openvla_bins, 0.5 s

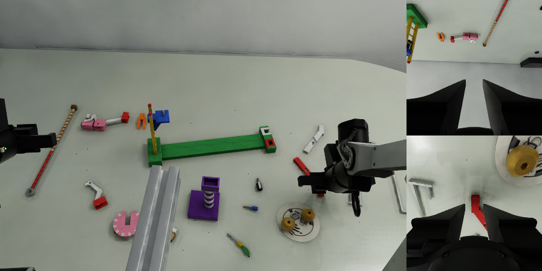R 298 130 798, 0 36 93, -100 1 0, 29. L -331 -8 605, -5 -23 97, -100 4 -4, 25. Camera 708, 0 -67 -75

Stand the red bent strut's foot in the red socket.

128 131 132 128 128 127 0 128 128 128 128 128 128 74
